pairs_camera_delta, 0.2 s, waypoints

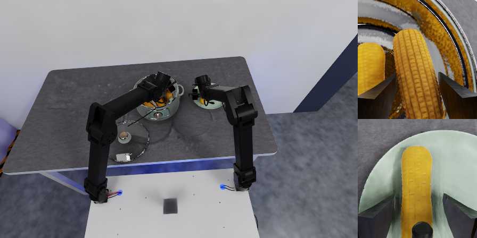R 142 -139 1093, 4 -9 99, 100 1 -4, 56. L -74 -150 1000, 12 -18 98, 84 -51 -20, 50. Camera 860, -3 -55 -83

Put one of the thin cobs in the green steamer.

R: position x=-2 y=+0 z=+2 rotation rx=+0.0 ry=-0.3 rz=-0.4 grip=-40 | L: position x=+4 y=+6 z=+13 rotation rx=-0.1 ry=+0.4 rz=+0.1 grip=-40
